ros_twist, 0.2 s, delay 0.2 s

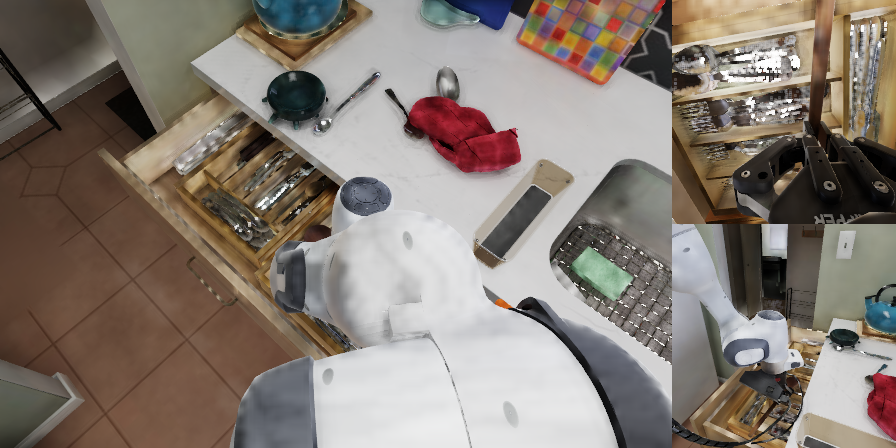R 458 -206 110, 7 0 -100, -11 99 -1, 14. Camera 167 -13 952, 43 -24 -87, -51 -86 -2

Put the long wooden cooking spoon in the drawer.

twist: {linear: {x: -0.001, y: -0.002, z: -0.009}, angular: {x: 0.00, y: 0.00, z: 0.00}}
gripper: {position: 0.000}
